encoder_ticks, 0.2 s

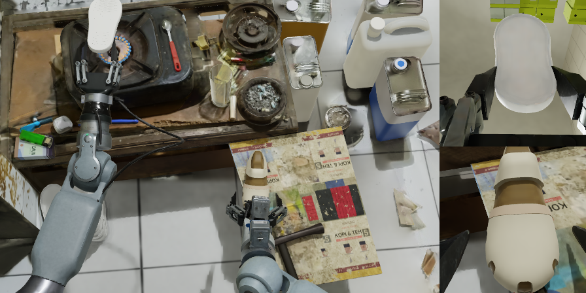R joints -45 63 -24 104 61 -18 64, 543 -101 29, 81 -8 -58, -10 -99 -1, 101. L joints 18 -60 14 -64 136 16 14, 835 240 311, 97 -9 23, 10 100 0, 54. Camera 138 14 1405, 36 -2 -93, -6 -100 0
1538,2768,1778,3226,2741,1848,2781,101,2252,1369,2209,1325,3592,2233,2209,54

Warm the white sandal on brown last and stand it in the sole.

1542,2770,1779,3221,2743,1846,2778,60,2252,1369,2209,1325,3592,2233,2209,13
